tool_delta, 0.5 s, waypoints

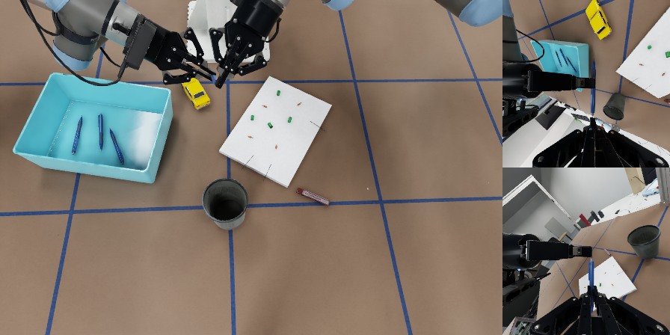R -66 574 483, 85 49 -16, -49 65 -58, 9. L -38 523 422, -48 66 -58, 86 49 -16, 0. Camera 802, 4 91 41, 100 -5 0

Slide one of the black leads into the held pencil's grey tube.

R500500500500500500491 L498500495500500500519
